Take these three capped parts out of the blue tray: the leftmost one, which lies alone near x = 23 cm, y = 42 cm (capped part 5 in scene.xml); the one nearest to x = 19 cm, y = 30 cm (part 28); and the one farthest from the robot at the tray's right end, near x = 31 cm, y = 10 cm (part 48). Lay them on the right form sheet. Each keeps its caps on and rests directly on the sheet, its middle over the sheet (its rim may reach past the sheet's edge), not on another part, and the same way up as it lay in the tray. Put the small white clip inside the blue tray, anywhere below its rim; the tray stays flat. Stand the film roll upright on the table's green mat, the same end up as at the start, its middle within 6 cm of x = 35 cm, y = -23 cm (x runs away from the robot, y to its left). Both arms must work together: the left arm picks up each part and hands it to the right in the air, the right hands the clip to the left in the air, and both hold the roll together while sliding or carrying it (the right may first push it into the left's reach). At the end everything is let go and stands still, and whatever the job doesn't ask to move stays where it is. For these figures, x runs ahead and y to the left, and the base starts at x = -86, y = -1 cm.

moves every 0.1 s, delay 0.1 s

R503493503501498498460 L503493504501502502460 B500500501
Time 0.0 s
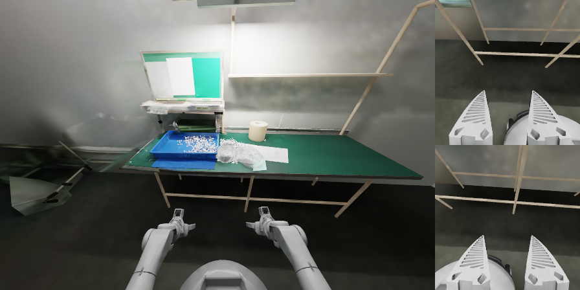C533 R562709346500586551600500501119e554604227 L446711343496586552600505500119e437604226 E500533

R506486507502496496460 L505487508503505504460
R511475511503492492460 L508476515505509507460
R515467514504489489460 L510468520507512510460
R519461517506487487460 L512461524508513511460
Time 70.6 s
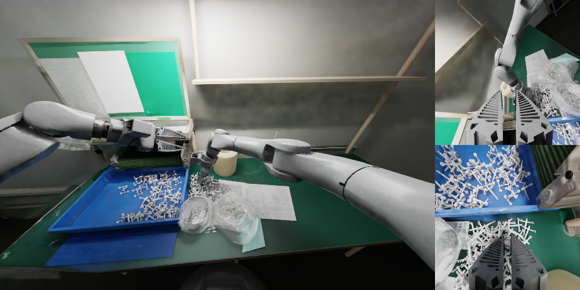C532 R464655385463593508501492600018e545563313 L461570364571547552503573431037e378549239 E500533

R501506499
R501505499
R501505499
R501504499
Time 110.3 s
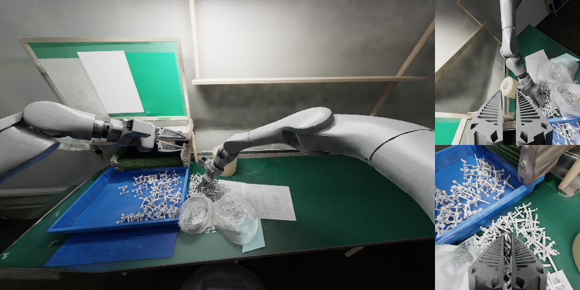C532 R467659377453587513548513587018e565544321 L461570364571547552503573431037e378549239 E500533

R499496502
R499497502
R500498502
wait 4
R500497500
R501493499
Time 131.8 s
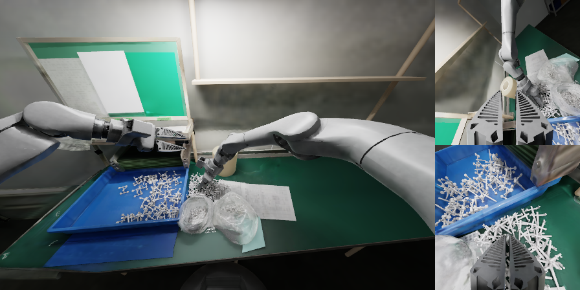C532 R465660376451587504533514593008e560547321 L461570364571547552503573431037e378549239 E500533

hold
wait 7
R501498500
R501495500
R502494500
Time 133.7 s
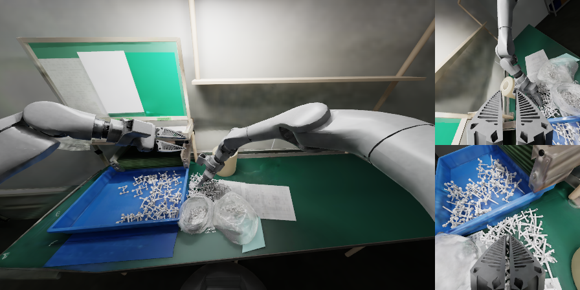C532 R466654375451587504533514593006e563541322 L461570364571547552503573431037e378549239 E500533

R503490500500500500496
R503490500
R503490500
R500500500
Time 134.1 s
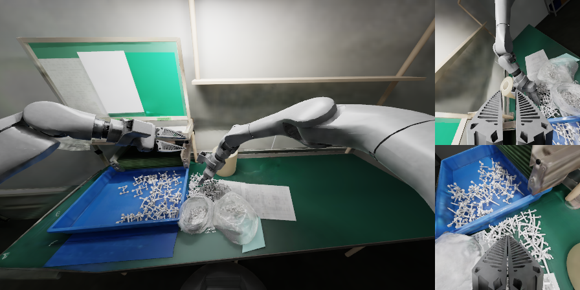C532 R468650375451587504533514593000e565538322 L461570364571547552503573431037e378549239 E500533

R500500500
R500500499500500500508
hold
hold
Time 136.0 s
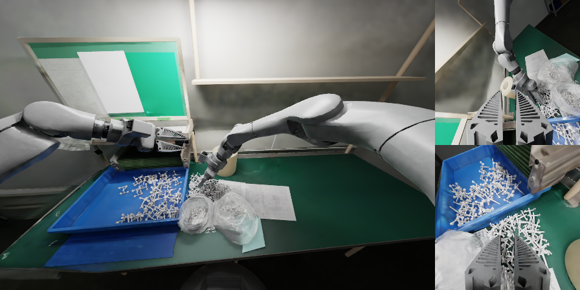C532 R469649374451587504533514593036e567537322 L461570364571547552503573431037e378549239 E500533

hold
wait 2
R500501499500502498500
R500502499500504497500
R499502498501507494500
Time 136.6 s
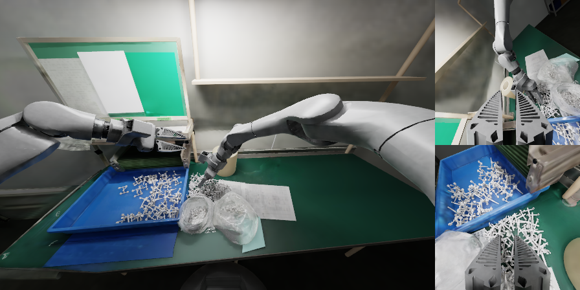C532 R470650375452588505535514593036e567537322 L461570364571547552503573431037e378549239 E500533

R498501497501509493500
R498501496500506495500
R499501497500506494500
R499501499500508493500
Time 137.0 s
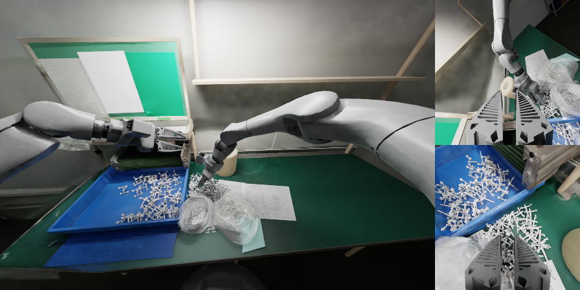C532 R470651375461591511547509588036e562535322 L461570364571547552503573431037e378549239 E500533

R497501498500508493500
R498502498501508493500
R498503496501509492500
R499504495500506494500
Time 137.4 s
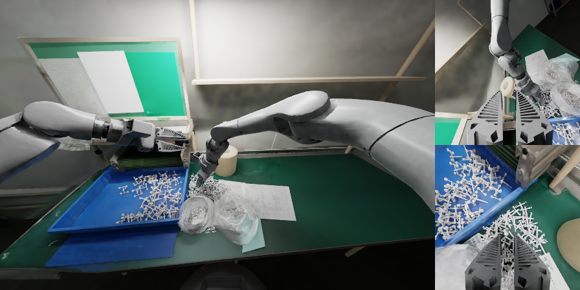C532 R470651375473595517559502581036e556536322 L461570364571547552503573431037e378549239 E500533

R498503496499504496500
R499503497499505497500
R498502497500503498500
R499502496
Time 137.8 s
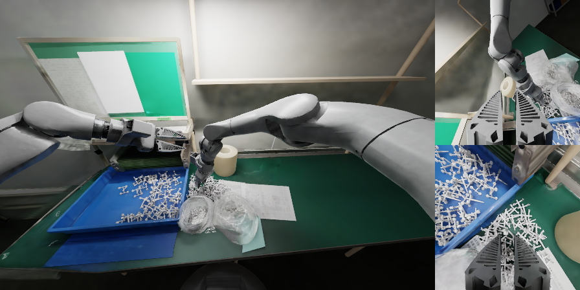C532 R469651375478596519564499577036e551537321 L461570364571547552503573431037e378549239 E500533

R499501497
R499501497
R499501497
R500501498
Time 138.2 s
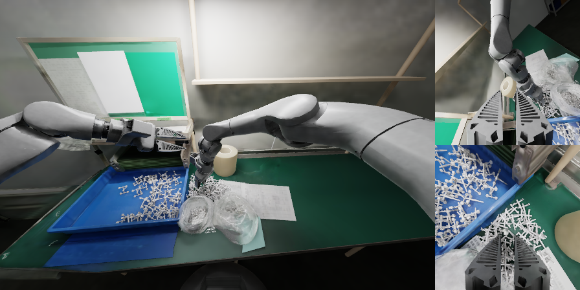C532 R469651375478596519563499577036e551537321 L461570364571547552503573431037e378549239 E500533

R500501498
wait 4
R500501500500500500495
R500503500500500500495
R500503500
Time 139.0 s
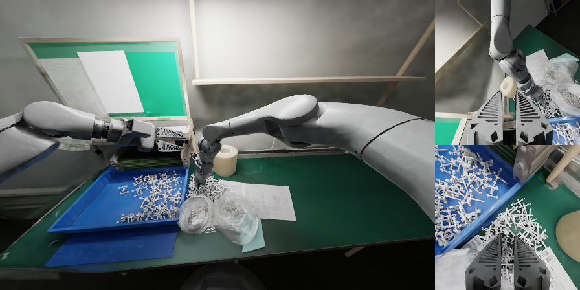C532 R469652374478596518563500577032e551537321 L461570364571547552503573431037e378549239 E500533

R499503501
R499503502
R499502502
R500503502500500500495
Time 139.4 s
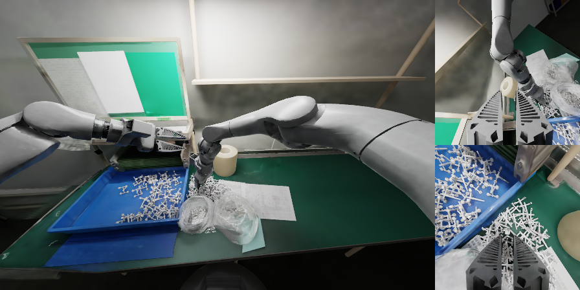C532 R469653374478596518564500577030e550538321 L461570364571547552503573431037e378549239 E500533

R500500500500500500495
R500500500
hold
hold
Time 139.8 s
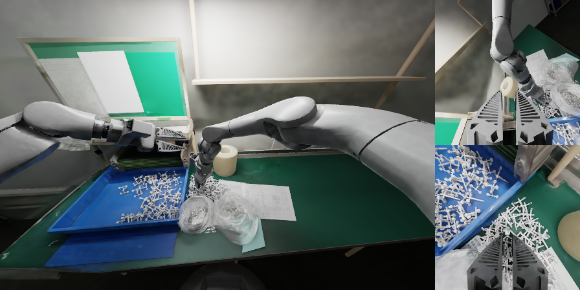C532 R469653374478596518564500577025e550538321 L461570364571547552503573431037e378549239 E500533

hold
R500499502500500501495
R501499502499500501495
R502498503499500502500
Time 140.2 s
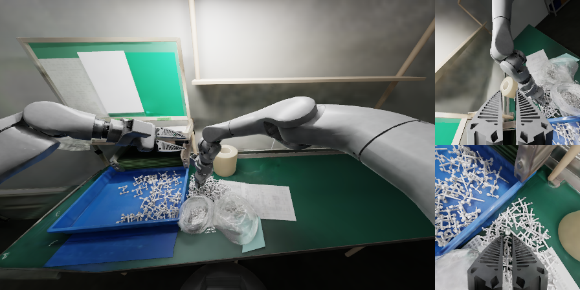C532 R468653373477596517564501577021e550538321 L461570364571547552503573431037e378549239 E500533

R503499505
R503500505500500501500
R501501505500500502500
R503501507499500503500
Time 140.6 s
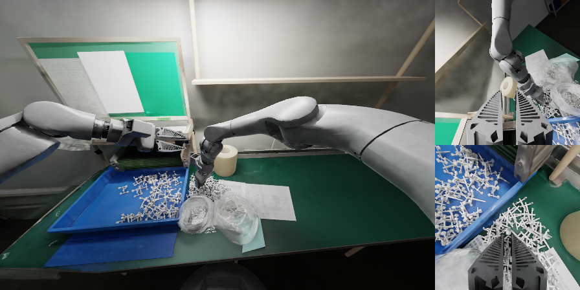C532 R469653373475596516563504577020e552538321 L461570364571547552503573431037e378549239 E500533

R503502505499500504500
R503502505
R502503503
R501504502
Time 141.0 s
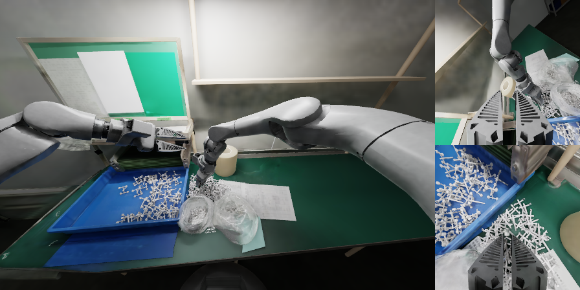C532 R469653375471595515563507577020e554539321 L461570364571547552503573431037e378549239 E500533

R502504503500500501500
R501504503
R502503504
R501503504
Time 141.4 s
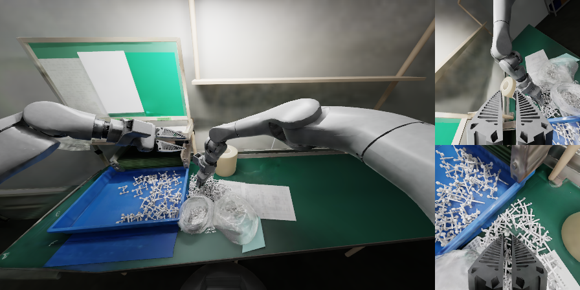C532 R469654375471594514563508577020e554540321 L461570364571547552503573431037e378549239 E500533

R500504503
R500504502
R501504502
R501503502
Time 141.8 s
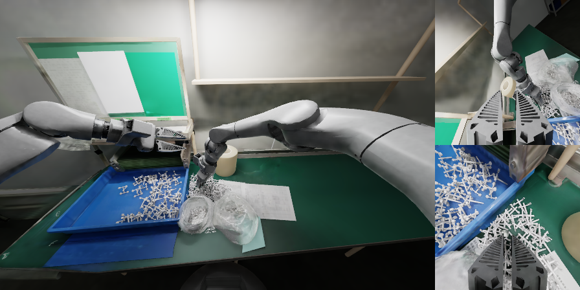C532 R469655376471594514563508577020e553540321 L461570364571547552503573431037e378549239 E500533

R500503502
R500503502
R500504502
R500504502
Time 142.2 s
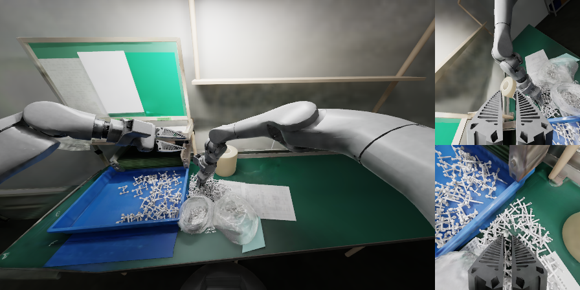C532 R469655376471594514563508577020e553541321 L461570364571547552503573431037e378549239 E500533

R499504502
R499504501
R499504501
R500503501
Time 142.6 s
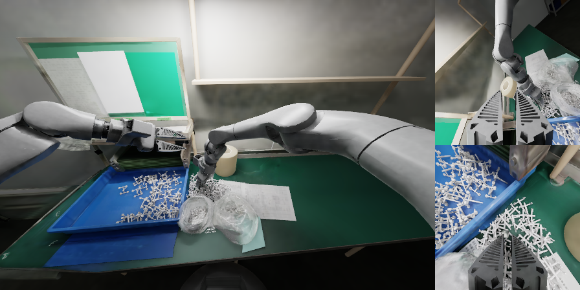C532 R468657376470594514563508577020e552542321 L461570364571547552503573431037e378549239 E500533

R500502501
R500502500
R500502499
R499502499
R499502499
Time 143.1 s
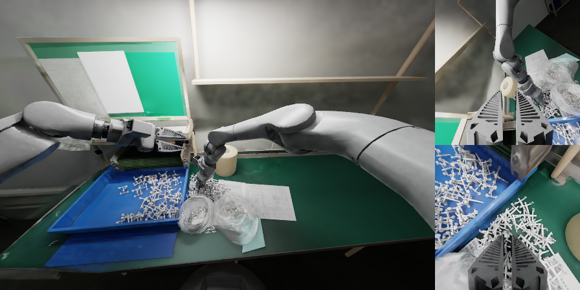C532 R468657375471595514563508577020e552542321 L461570364571547552503573431037e378549239 E500533

R499501499
R498502499
R498502499
R498502500
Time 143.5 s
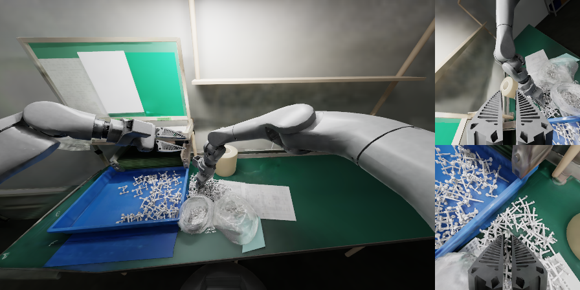C532 R468658375471595514563508577020e552542321 L461570364571547552503573431037e378549239 E500533

R499502501
R499503501
R499502501
R499503502
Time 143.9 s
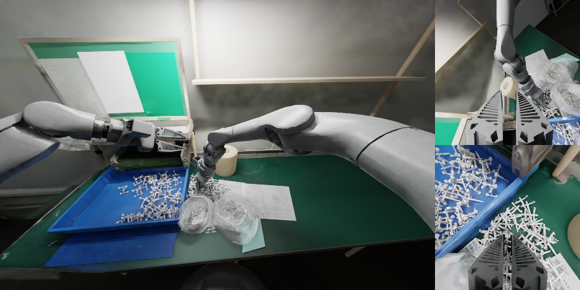C532 R468658375471595515563508577020e552543321 L461570364571547552503573431037e378549239 E500533

R500503502
R501503502
R501502501
hold
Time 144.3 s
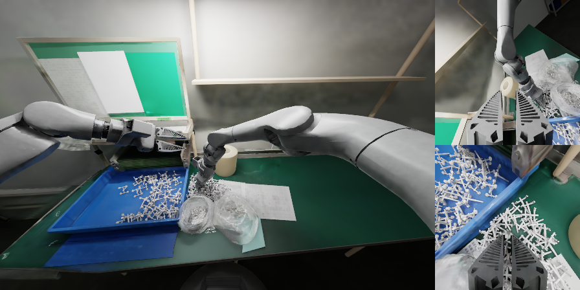C532 R467659375471594514563508577020e552543320 L461570364571547552503573431037e378549239 E500533

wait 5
R500501500
R500502500
R499502501
R499502501
hold
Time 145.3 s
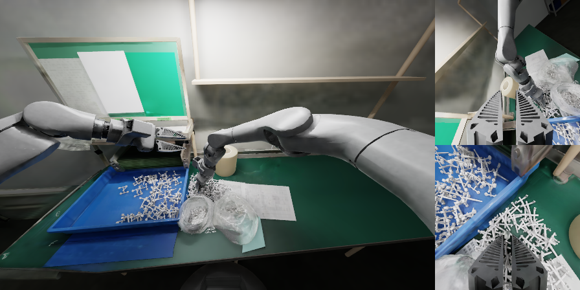C532 R467660375471594515563508577020e551544320 L461570364571547552503573431038e378549239 E500533

R500502500
R500502500
R500503500
R500500500
hold
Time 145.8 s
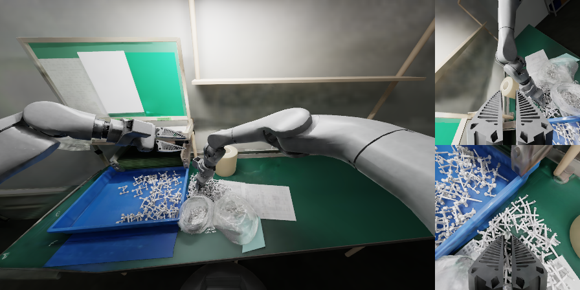C532 R467660375470594515563508577020e551544320 L461570364571547552503573431038e378549239 E500533

hold
R500498500
R501497499
R501497499
R500497501
R500497502
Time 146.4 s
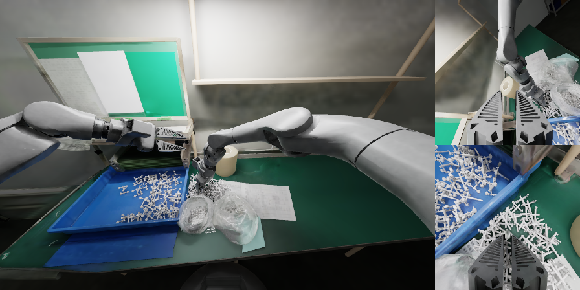C532 R467660375471594514563508577020e552544320 L461570364571547552503573431038e378549239 E500533

R500497502
R500497501
R500497501
R500498501
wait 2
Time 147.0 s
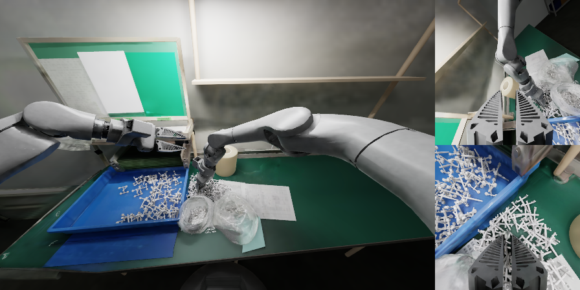C532 R468660375471594515563508577020e552544320 L461570364571547552503573431038e378549239 E500533

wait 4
R499500501
hold
R498500501
R497500500
R498500500
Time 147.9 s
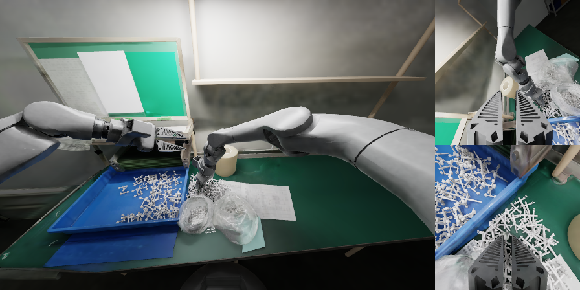C532 R467659376471594515563508577020e551544320 L461570364571547552503573431038e378549239 E500533

hold
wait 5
R500502500499500500500
R500503500
R501503500
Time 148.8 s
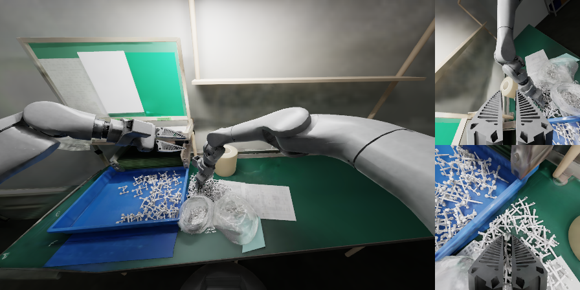C532 R467659376470594514563508577020e550544320 L461570364571547552503573431038e378549239 E500533

R501503499
R501503499
R502503500
R502503500
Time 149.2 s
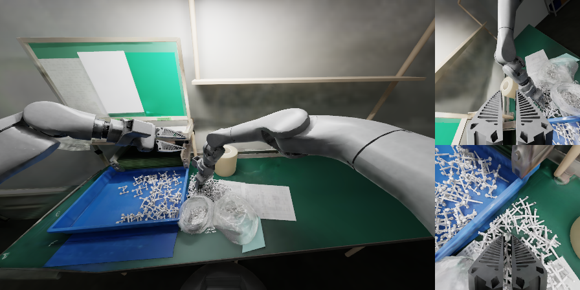C532 R466659376470594514563509577020e550545320 L461570364571547552503573431038e378549239 E500533

R502504500
R501504501
R501503501
R501503500
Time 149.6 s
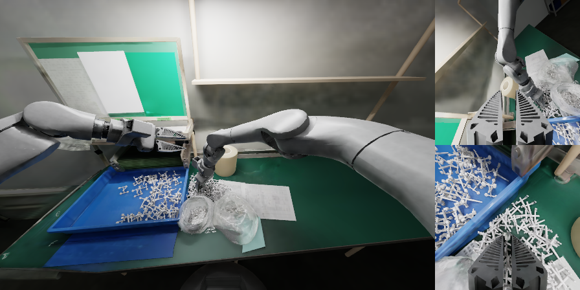C532 R467660376470594514563509577020e550545320 L461570364571547552503573431038e378549239 E500533

R502503500
R501504500
R500500500
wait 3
R500497500
R501493501
R501491502500499501500
R501490503501497501500
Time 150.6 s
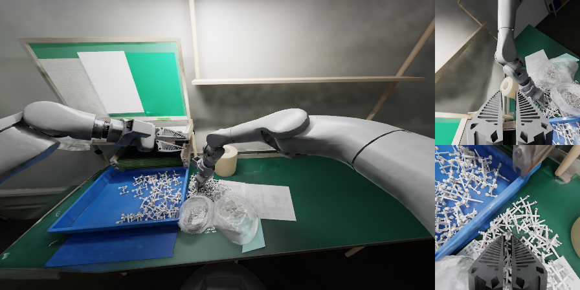C532 R467659375470595513563509577020e551544320 L461570364571547552503573431038e378549239 E500533

R502493504502492503495
R503496504502488505495
R504498505502492503500
R503497504502492503500
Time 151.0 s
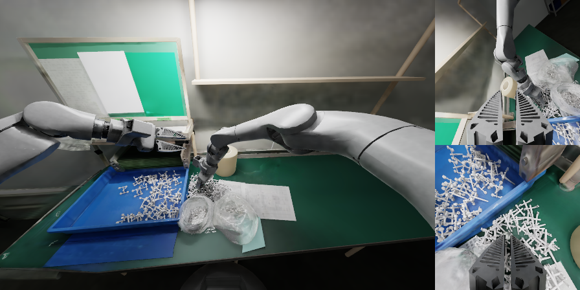C532 R467658375465593511553510584014e554542321 L461570364571547552503573431038e378549239 E500533

R502498503502489504500
R504498504502489504500
R503498504502489504495
R503498504503488505495
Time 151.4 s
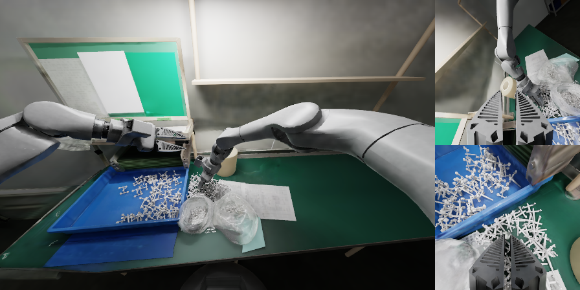C532 R467657376459591508540510591013e558541322 L461570364571547552503573431038e378549239 E500533

R503498504503489505500
R503499503502491504500
R503500503501491503500
R502501503501495502500
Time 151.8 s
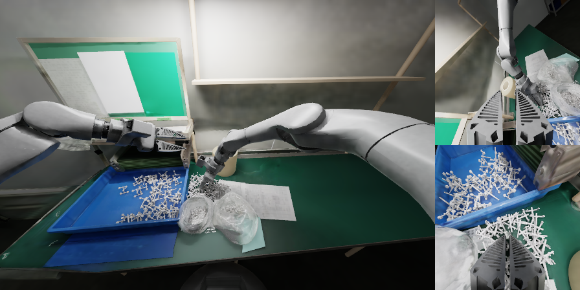C532 R468657376453588504525509596008e561541322 L461570364571547552503573431038e378549239 E500533

R501503502
R500504500
R501504501
R501502502
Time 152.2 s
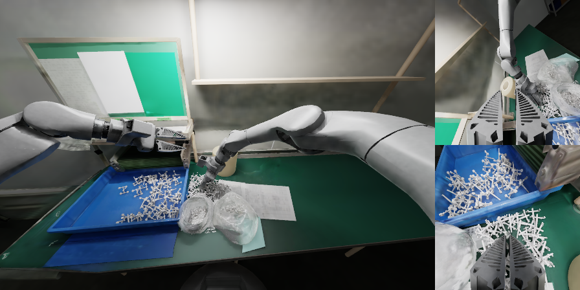C532 R468657376451587503522509597008e562542322 L461570364571547552503573431038e378549239 E500533

R501502502
R501501501
hold
hold
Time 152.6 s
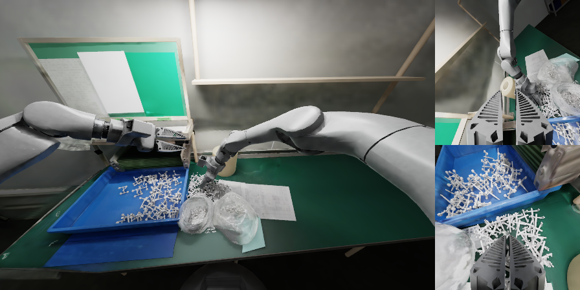C532 R468658377452587503522509597008e561543322 L461570364571547552503573431038e378549239 E500533

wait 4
R500500500500499500495
R500500500500499500495
hold
hold
hold
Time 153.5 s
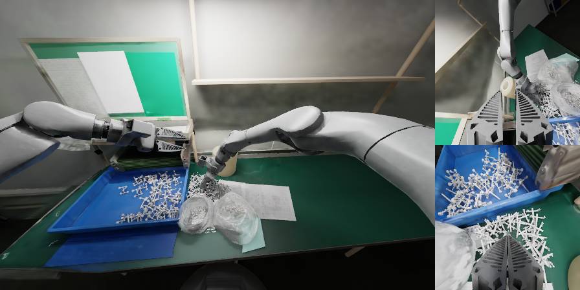C532 R468658377452587503521509597000e561543321 L461570364571547552503573431038e378549239 E500533

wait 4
R500502500
R500503501
R500503500
R500503500
R500503500
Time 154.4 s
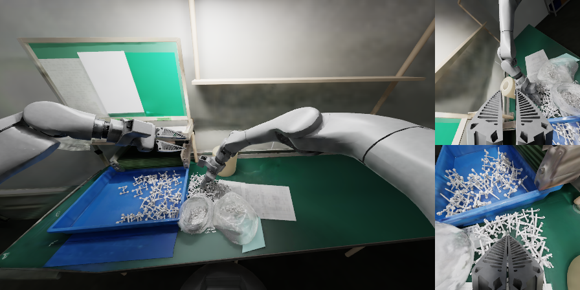C532 R468658377452587503521508597000e561543321 L461570364571547552503573431038e378549239 E500533

R500503500
R500503499
R500503499
R500503500
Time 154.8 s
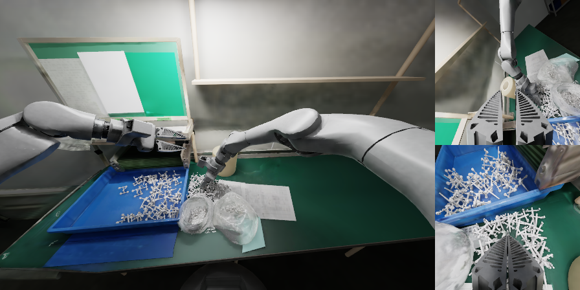C532 R468659377452587503521509597000e561544321 L461570364571547552503573431038e378549239 E500533

R500503500
R500503499
R500503499
R501503500
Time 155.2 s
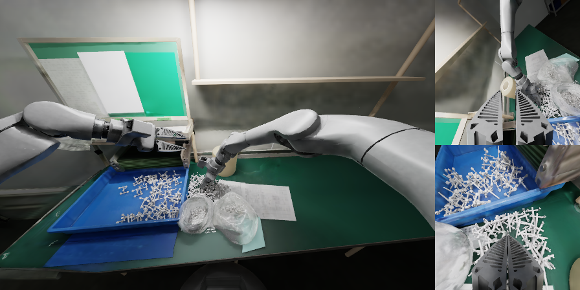C532 R468659377451587503521509597000e560545321 L461570364571547552503573431038e378549239 E500533

R501502500
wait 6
R501501501
R501501502
R501501503
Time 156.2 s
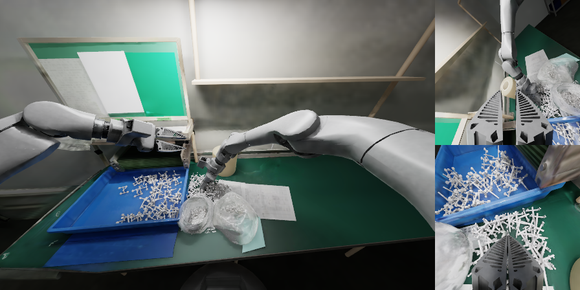C532 R468660377451587503521509597000e560545321 L461570364571547552503573431038e378549239 E500533

R501501503
R502501504
R500500500
hold
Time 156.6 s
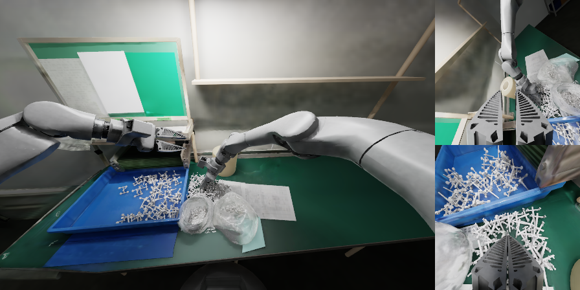C532 R468660377451587502521509597000e560545321 L461570364571547552503573431038e378549239 E500533

R500499500
R501498501
R501498501
R501499501
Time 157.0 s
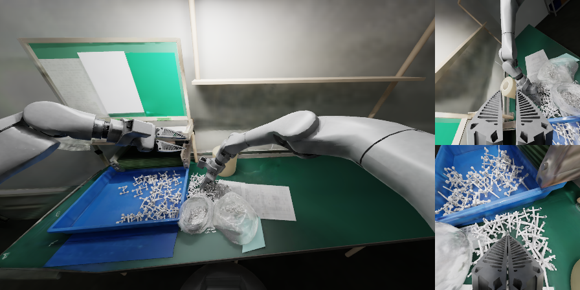C532 R468660377452587503521509597000e560545321 L461570364571547552503573431038e378549239 E500533

hold
R501498501
R500498501
R500499502
R500499502
R500499502
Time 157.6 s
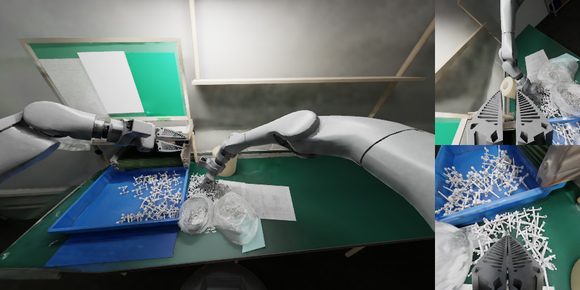C532 R468660377452587503521509597000e560545321 L461570364571547552503573431038e378549239 E500533

hold
hold
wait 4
R500499501
R499499502
